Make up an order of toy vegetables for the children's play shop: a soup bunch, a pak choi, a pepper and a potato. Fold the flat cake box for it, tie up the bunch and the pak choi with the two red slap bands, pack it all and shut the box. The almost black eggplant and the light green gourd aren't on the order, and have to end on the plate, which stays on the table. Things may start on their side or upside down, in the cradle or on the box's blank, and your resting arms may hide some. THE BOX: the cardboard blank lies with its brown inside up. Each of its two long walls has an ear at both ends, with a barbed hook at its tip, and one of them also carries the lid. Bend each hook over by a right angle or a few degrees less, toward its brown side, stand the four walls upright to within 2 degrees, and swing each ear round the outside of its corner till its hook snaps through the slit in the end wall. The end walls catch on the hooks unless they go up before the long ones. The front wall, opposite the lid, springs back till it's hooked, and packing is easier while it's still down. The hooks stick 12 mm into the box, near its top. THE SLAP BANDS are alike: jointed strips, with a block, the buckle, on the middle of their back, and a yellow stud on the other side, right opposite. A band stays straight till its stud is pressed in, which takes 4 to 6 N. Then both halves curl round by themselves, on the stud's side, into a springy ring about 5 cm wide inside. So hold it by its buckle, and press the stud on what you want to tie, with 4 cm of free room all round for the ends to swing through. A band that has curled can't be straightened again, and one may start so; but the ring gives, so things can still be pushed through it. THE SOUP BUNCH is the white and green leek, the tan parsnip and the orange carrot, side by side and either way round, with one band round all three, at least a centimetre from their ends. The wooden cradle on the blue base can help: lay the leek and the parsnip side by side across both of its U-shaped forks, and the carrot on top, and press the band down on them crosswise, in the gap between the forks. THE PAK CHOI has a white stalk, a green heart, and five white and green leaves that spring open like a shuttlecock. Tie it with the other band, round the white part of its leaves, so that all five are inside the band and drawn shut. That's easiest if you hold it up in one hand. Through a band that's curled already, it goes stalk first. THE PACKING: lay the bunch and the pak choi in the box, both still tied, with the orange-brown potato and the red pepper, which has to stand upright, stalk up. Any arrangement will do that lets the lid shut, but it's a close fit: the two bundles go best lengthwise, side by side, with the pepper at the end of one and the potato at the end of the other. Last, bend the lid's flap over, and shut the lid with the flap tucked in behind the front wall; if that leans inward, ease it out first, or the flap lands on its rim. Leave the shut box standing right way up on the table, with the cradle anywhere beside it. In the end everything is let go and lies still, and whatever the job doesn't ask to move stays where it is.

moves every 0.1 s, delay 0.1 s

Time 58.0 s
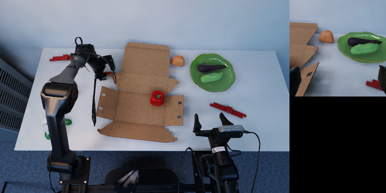C569 R572672296495525597600500505100 L448711361511599503470500595054

L501498503501501500460
L501498503501501500460
L501497503501501500460
L500497503501501500478
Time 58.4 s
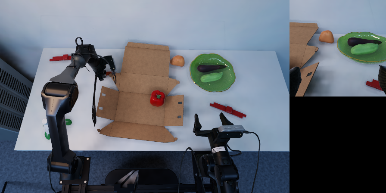C569 R572672296495525597600500505100 L448711362511599503470500595021

L500497503501501500479
L500497503501501500479
L500498503501501500479
L500492503
L500487502503501500490
L500477502505501500490
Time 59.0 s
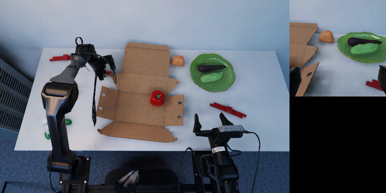C569 R572672296495525597600500505100 L448711362511599504470499595021

L500467501507501500490
L500465501507501499490
L499468500506501500490
L499480500504501500490
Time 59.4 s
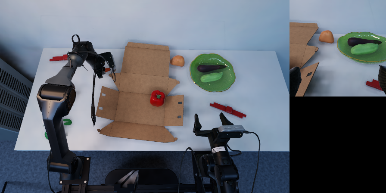C569 R572672296495525597600500505100 L448701363512599511470493595021

L499489499
L499495498
L499497498
L499496498
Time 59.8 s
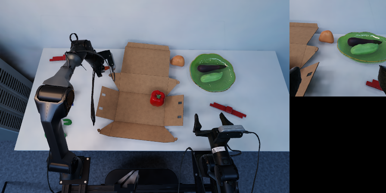C569 R572672296495525597600500505100 L448699363512599512470492595021

L499496499
L499496499
L499496499
L499496499
L499496499
L499496499
L499496500
L499497500
hold
